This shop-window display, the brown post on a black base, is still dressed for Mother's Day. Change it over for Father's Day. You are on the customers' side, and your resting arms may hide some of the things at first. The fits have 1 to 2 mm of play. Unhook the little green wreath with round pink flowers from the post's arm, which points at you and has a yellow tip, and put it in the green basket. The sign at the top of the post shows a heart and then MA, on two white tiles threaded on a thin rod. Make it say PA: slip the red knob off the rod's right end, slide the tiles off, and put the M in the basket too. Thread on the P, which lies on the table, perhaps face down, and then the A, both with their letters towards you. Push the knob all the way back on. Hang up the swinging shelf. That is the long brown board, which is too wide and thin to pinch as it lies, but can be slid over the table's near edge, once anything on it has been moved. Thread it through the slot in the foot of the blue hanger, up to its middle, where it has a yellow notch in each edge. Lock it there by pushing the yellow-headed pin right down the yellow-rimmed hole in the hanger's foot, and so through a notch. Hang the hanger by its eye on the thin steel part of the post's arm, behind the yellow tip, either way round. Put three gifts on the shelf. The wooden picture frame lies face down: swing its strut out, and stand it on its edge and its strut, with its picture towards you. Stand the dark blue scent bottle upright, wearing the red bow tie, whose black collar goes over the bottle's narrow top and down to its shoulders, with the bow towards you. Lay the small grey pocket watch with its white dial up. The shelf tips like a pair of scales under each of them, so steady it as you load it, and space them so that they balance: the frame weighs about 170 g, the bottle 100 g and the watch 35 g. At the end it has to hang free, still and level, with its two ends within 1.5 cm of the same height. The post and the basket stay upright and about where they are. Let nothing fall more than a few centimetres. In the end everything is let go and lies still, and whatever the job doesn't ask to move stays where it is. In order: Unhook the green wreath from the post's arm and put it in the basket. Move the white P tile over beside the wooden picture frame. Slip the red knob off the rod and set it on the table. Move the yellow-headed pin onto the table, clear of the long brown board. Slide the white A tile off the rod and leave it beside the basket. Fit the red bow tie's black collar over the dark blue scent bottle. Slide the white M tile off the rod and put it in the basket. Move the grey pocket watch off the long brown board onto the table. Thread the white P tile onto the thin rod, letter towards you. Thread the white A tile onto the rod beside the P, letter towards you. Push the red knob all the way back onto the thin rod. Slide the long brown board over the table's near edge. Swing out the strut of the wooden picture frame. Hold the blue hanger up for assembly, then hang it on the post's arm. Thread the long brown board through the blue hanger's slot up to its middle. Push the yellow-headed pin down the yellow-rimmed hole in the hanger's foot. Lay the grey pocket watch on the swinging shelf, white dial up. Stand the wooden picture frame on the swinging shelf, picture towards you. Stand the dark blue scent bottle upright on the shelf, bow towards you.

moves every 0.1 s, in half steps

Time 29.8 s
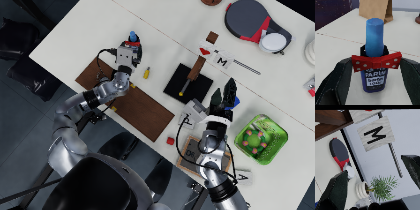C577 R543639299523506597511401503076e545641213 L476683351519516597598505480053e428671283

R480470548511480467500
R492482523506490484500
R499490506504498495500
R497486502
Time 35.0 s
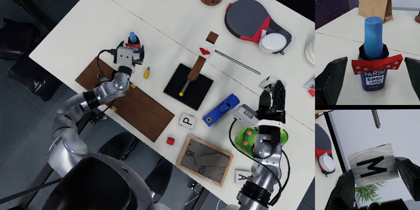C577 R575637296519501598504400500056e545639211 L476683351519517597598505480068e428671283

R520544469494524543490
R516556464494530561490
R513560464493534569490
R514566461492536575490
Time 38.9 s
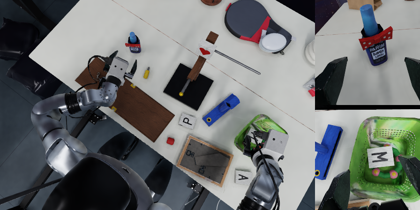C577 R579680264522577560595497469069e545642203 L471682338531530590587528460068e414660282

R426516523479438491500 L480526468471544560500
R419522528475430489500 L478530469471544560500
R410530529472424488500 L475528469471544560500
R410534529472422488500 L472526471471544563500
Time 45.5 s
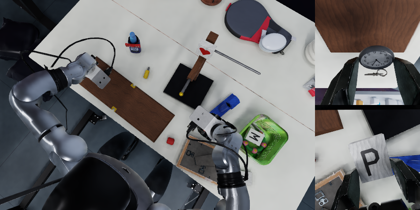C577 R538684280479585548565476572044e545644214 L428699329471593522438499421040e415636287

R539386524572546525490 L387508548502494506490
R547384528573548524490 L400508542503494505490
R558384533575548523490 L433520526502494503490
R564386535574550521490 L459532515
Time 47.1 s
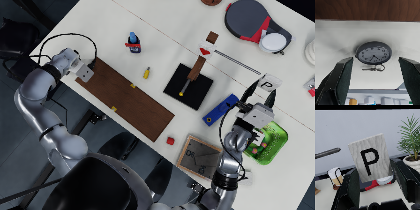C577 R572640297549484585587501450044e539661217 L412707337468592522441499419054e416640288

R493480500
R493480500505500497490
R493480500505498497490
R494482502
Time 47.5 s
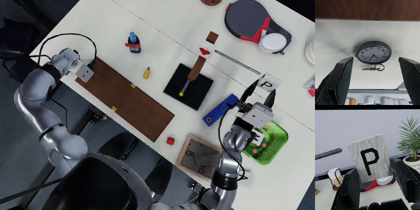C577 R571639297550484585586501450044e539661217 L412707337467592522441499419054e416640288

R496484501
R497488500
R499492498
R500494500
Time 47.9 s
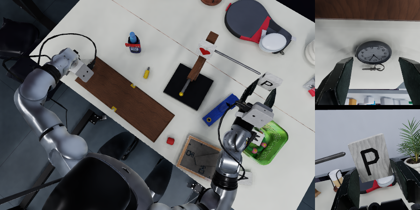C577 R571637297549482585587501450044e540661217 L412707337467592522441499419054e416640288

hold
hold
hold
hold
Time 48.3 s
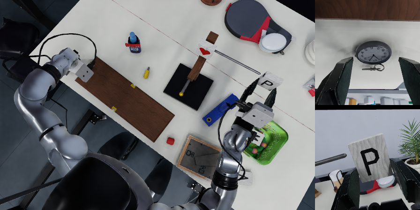C577 R571637297549482585587501450044e540661217 L412707337467592522441499419054e416640288

R497502502500500500508
R491502504
R487502506
R483504510
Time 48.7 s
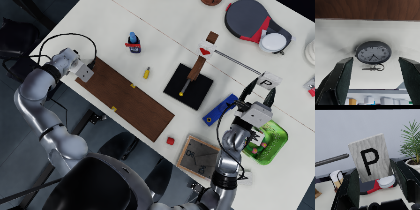C577 R570637298549481585587501450044e539661218 L412707337467592522441499419054e416640288

R481504511
R478504513
R474504516
R467504519
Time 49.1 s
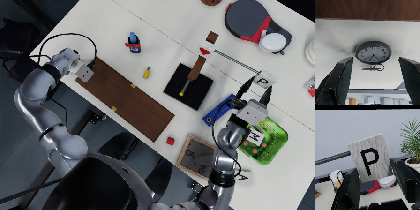C577 R567637300550482585586501449044e539662219 L412707337467592522441499419054e416640288

R462500522
R465502520
R467502519
R465500520
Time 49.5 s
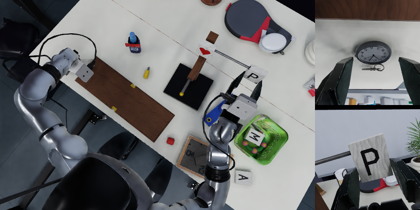C577 R562637303549482585587501450044e538662222 L412707337467592522441499419054e416640288

R468500518
R470500516
R478500511
R487500506
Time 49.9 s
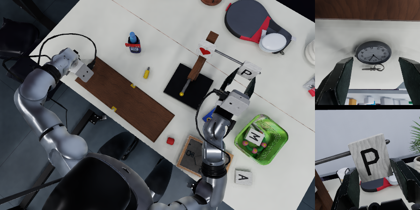C577 R558637305549482585587501450044e537663225 L412707337467592522441499419054e416640288

R492500503
R494500502
R494500502
R492500503
R494500502
hold
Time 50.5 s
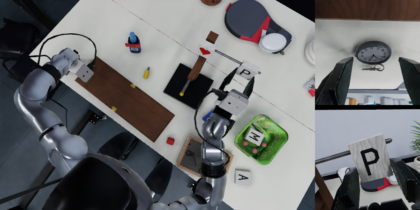C577 R557637305549482585587501450044e536663225 L412707337467592522441499419054e416640288

hold
hold
R500500500500500500514
R500500500500500500509
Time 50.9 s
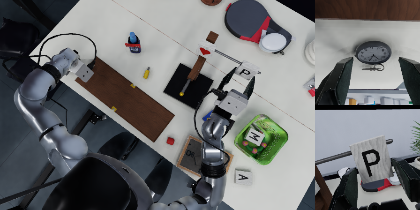C577 R557637305549481585587501451049e536663225 L412707337467592522441499419054e416640288

hold
hold
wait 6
R492510479 L513484505
R480518455 L524466510
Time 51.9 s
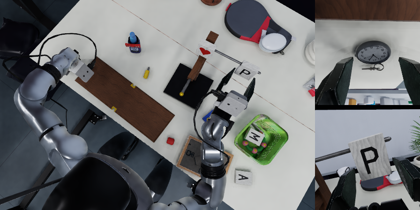C577 R557639303549482585587500450053e537663223 L413706337467592522442498419054e416639288

R477526430493498505500 L536450513
R483530421485498510500 L538444515
R500542404463496521505 L525462511
R512556393447494533505 L512482506
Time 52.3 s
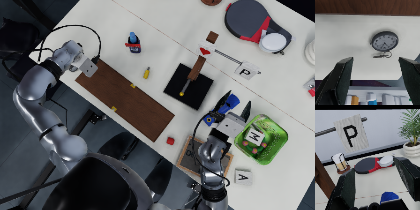C577 R557646288550500586586499450056e538664209 L418698338468592521442498419054e417637289

R522570386435492536509 L503494505
R522574389433490538506 L503494505
R524582392432486536508 L503496505
R529582393434484532506 L505496507
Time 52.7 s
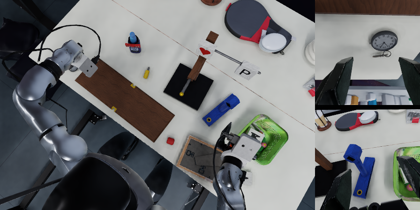C577 R561661268541546579590497456066e540652193 L418698338467592521442498419054e417637289

R535586394434480528508 L503496505
R542584397436480524506 L502498503
R548588395436480521508
R548592392435480519506
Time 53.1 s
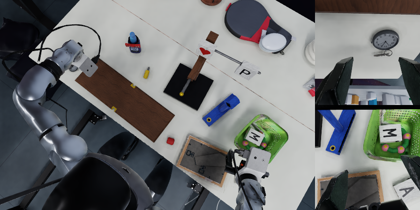C577 R567677250521578559596496471076e539642187 L418698338467592522441499419054e417637289

R549596389432478519500
R549596389430478518500
R542592394436482516500
R537588393439486514500
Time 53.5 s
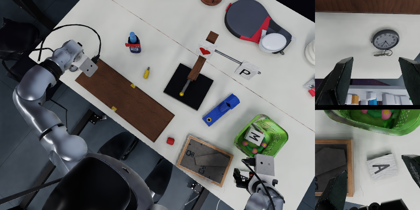C577 R573691236505595531599499487078e541639192 L418698338467592522442499419054e417637289

R521560419458494510500
R514528454478500503500
R507506475490502500500
R506500488
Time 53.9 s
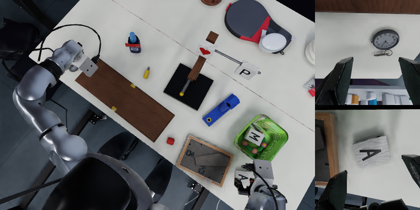C577 R575696229502598518599500490078e542641194 L418698338467592522442499419054e417637289

R505500489
R504500492
R504500492
R504498495
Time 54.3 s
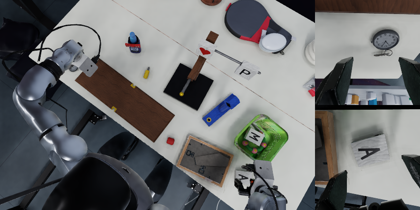C577 R575696229502598517599500489078e542641194 L418698338467592522442499419054e417637289

R502498496
hold
hold
hold
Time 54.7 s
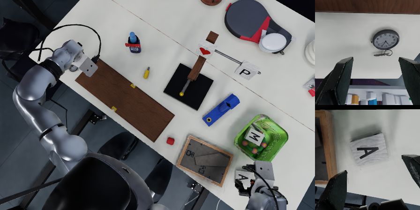C577 R576696228502599517599500489078e542642194 L418698338467592522442499419054e417637289

hold
R499528508
R498556518497502502500
R502562516
R505550507
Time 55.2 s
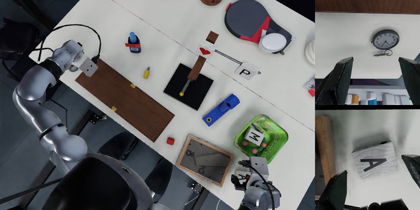C577 R575704231500599516599502488078e543646197 L418698338467592522442499419054e417637289

R504528499
R501514502
R501504502499498498460
R498504504500498500460
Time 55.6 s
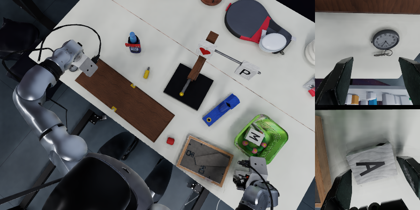C577 R576706231502599516599500487060e543648198 L418698338467592522442499419054e417637289

R498504504500498500460
R498504504500500500460
R497502502500500500460
R497502502500500500460
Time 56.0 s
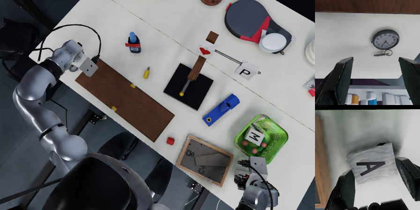C577 R576706231502599515599500487056e543648198 L418698338467592522442499419054e417637289

R498502501
hold
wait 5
R497472502502498499490
R495442503
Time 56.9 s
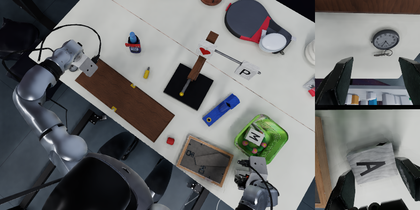C577 R576704231503599515599499488056e542647197 L418698338467592522442499419054e417637289

R472428520503486490490
R457428536506478481490
R436428562513462466490
R426422579516454457490
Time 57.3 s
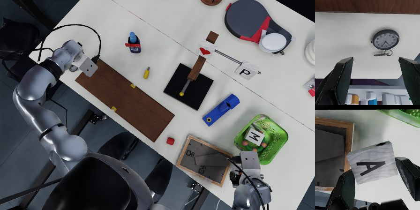C577 R568693238513597520599486504056e542641193 L418698338467592522442499419054e417637289

R445410596525450445490
R471400597530452439490
R506390599538456433490
R528384601542460431490
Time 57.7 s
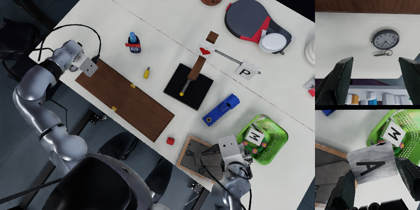C577 R563678255535582545584451525056e542639194 L418698338467592522442499419054e417637289

R539384600543460430490
R540382601543460430490
R539386600544460431490
R542382600544462431490
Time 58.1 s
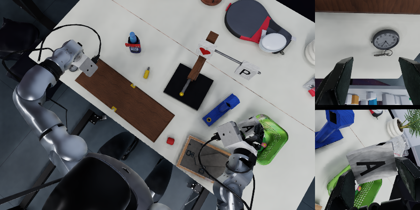C577 R569659274546549574551417523056e543640197 L418698338467592522442499419054e417637289

R541382599543462430490
R541382596542462428490
R535400580536468437490
R529416568531474446490
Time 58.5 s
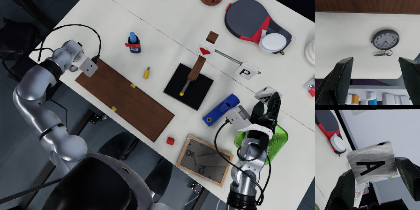C577 R574641291538510592513401506056e545644206 L418698338467592522442499419054e417637289

R502446548517484466490
R480470537508492480490
R482482516503500490490
R492480506504502495490
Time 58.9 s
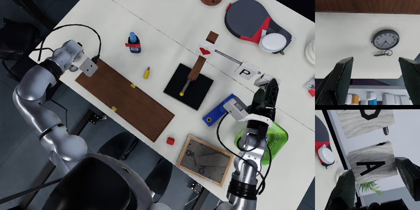C577 R572638298533502594502400501056e545645212 L418698338467592522442499419054e417637289

R502480499
R502482499
R502482499
R502482499
